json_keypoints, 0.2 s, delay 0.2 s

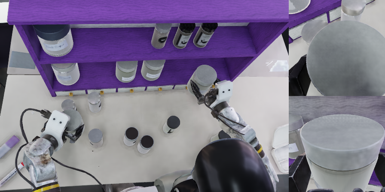R 359 -133 150, 95 26 -19, 26 -96 -1, 70. L 264 297 93, 69 -44 -58, -54 -84 1, 70. Camera 13 201 859, 38 -17 -91, -12 -98 13
{"right": {"points": [245.3, -164.3, 173.0, 347.0, -89.5, 150.7, 370.8, -176.5, 150.0]}, "left": {"points": [181.5, 350.2, 162.1, 239.7, 259.3, 92.9, 288.1, 335.5, 92.4]}}

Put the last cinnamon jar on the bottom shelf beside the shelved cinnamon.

{"right": {"points": [293.3, -135.5, 160.6, 396.9, -74.1, 138.0, 412.8, -120.6, 137.9]}, "left": {"points": [181.4, 350.0, 162.0, 241.4, 261.7, 92.9, 286.7, 333.2, 92.6]}}
